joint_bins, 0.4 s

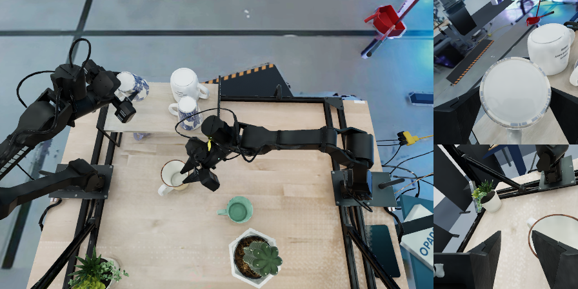R joints -11 118 89 -2 -39 8, -3 109 192, -49 76 -42, 84 30 -45, 35. L joints 55 49 52 -32 -2 23, 250 291 291, 74 -47 -49, -66 -66 -37, 69. Camera -171 5 899, 36 2 -93, 3 -100 -1

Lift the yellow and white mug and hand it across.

133 137 152 88 146 76 116 148 155 146 111 126 98 91
